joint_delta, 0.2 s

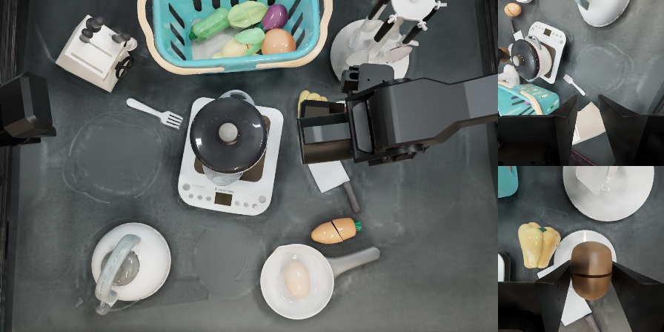R joints 0 101 67 -60 16 102, 30 -167 50, 28 -5 -96, -14 -99 1, 41. L joints 5 50 57 -72 0 83, 11 270 183, 2 -42 -91, -17 89 -42, 25. Camera -110 9 706, 12 -1 -99, -6 -100 0

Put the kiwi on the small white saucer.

R502501498503502503495 L500500500500500500501
